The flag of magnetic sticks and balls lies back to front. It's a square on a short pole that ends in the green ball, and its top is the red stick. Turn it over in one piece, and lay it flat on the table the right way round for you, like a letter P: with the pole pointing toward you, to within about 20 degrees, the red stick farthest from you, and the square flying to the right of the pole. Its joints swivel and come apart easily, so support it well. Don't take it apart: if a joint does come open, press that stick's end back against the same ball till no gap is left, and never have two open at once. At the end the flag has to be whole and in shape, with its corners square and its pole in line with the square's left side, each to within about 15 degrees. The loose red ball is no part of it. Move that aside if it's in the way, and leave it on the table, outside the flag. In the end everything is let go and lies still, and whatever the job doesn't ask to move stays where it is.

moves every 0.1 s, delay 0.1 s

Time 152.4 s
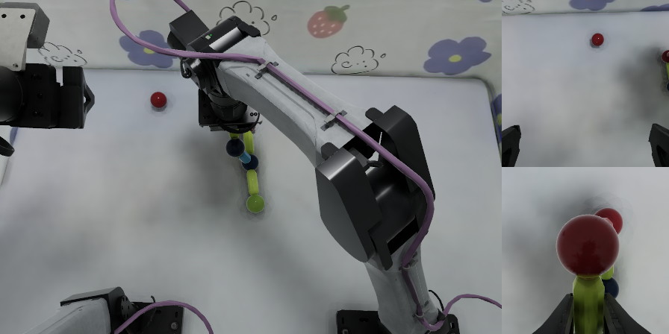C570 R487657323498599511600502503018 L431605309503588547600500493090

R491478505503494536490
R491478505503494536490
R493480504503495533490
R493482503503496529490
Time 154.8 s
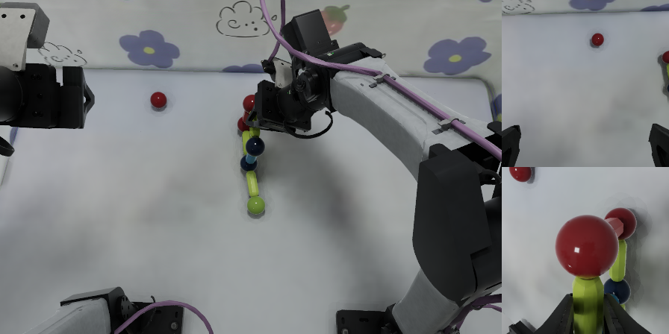C570 R495655323442581509582558503018 L431605309503588547600500493090

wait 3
R503505501
R506509502
R514512502501501500490
R521513501501502499490
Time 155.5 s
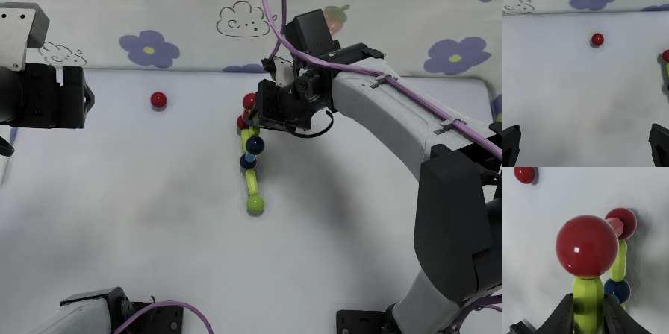C570 R495655324441580510581559504018 L431605309503588547600500493090

R530516501501504497490
R535516501501505494490
R540522501501506488490
R543528501501507483490
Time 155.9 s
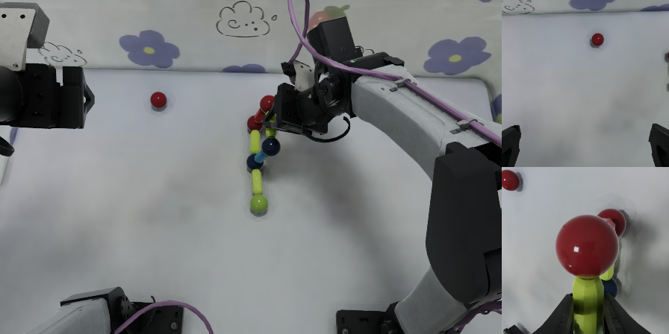C570 R502657324441580513581559501018 L431605309503588547600500493090

R533525500501505484490
R532530499500505480490
R530533498499505478490
R527531497498504480490
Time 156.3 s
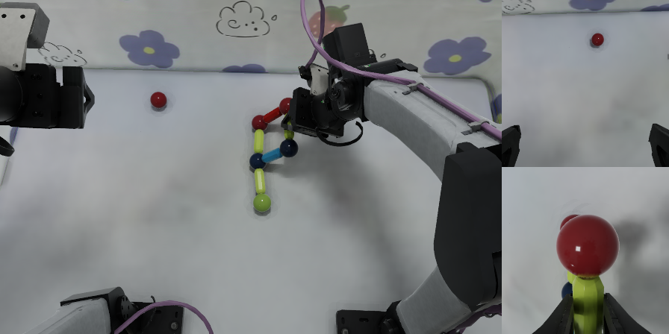C570 R512662325452586518587549498018 L431605309503588547600500493090

R523533495497503481490
R519534495496502482490
R516537493495502483490
R514537492494501484490
